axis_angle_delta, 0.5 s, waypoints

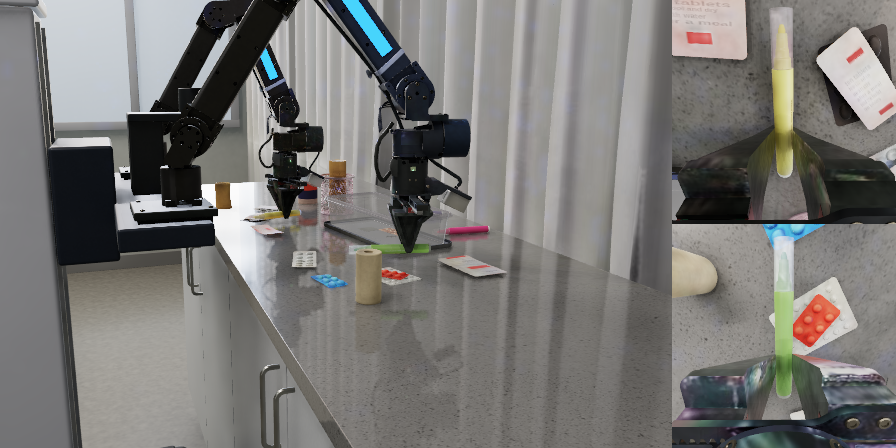R 346 -338 62, 1 0 -100, 29 96 0, 14. L 292 207 24, -1 0 -100, -19 98 1, 14. Camera -118 -1252 311, 34 92 -20, 94 -35 0

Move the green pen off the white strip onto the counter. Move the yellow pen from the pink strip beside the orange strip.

right position: 2.6 -5.7 -1.3; rotation: -0.04 -0.01 1.00 0.6; gripper: 0.0
left position: 0.0 0.0 -0.7; rotation: -0.16 -0.99 -0.04 0.2; gripper: 0.0
